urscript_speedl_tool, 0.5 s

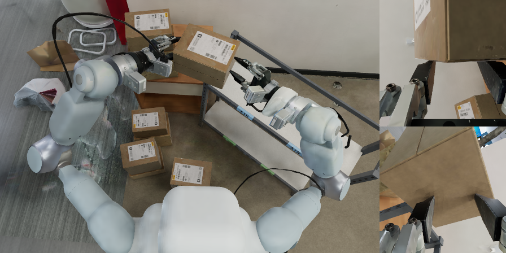R 143 679 446, -66 17 73, 16 -92 36, 47. L -27 676 518, 68 37 63, -14 92 -38, 47. Camera 1519, 1 94 34, 100 -1 0

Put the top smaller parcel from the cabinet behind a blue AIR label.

speedl(in_tool([-0.156, -0.119, -0.140, -0.06, -0.20, 0.03]), a=5) # right
rq_move(136) # right
speedl(in_tool([0.132, 0.104, 0.180, -0.03, 0.19, 0.07]), a=5) # left
rq_move(139) # left
